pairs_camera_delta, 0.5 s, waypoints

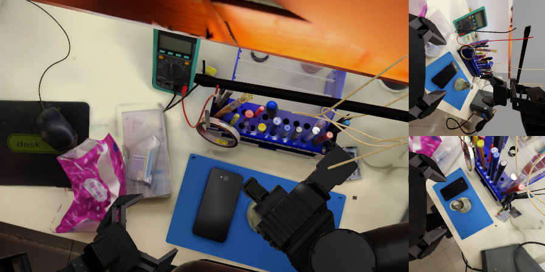R 122 139 887, 0 16 99, 70 71 -12, 107. L -72 149 901, 77 -43 47, 55 83 -13, 104. Camera 1051, 0 -15 -99

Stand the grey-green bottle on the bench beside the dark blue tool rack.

R: position x=+0 y=+0 z=+0 grip=-1 | L: position x=-8 y=-2 z=-4 rotation rx=+0.1 ry=+0.0 rz=+0.0 grip=+1
